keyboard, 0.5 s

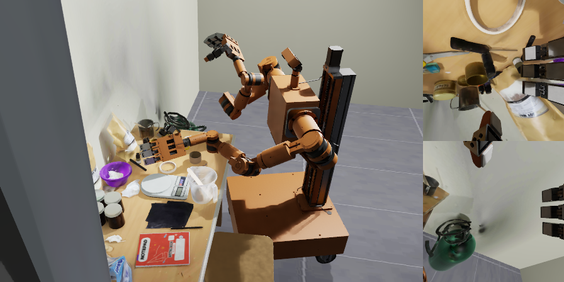R -10 807 2036, -77 64 -5, -23 -36 -90, 114, tips -129 -30 147, -227 -163 111, -203 -195 109, -175 -220 96. L -291 1099 1605, -25 44 86, -49 71 -51, 76, tips -133 53 134, -169 139 128, -143 166 128, -116 190 116. Camera 1223, 0 56 83, 100 0 0

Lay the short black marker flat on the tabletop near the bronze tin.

L> a1 r9 s7 k2 l1 x45 thumb -1 11 -9 index 40 -38 -3 middle 41 -40 -4 ring 37 -39 -3
